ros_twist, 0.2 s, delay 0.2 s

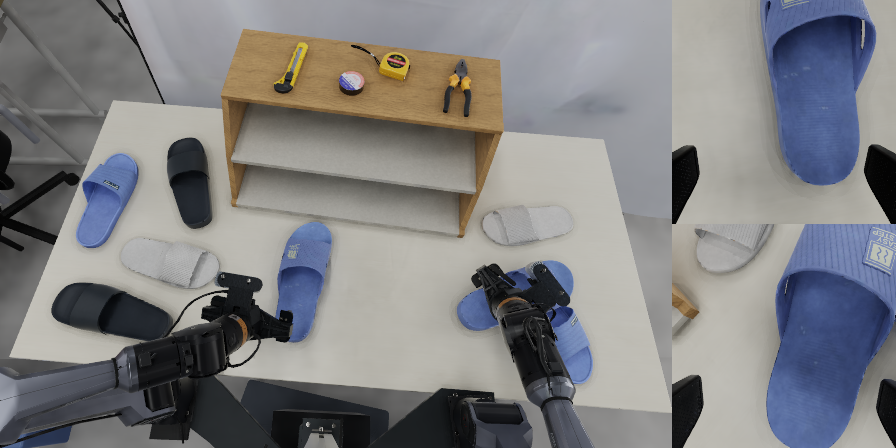R 223 -336 138, 46 -25 -85, -75 -63 -22, 99. L 156 132 128, 45 -16 -88, -14 -98 12, 99. Camera 2 -4 893, 42 1 -91, 8 -100 3

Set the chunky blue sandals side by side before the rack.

right_twist: {linear: {x: 0.007, y: -0.019, z: -0.023}, angular: {x: -0.04, y: 0.19, z: -0.26}}
right_gripper: {position: 0.099}
left_twist: {linear: {x: -0.025, y: -0.055, z: -0.023}, angular: {x: 0.11, y: 0.11, z: 0.06}}
left_gripper: {position: 0.099}
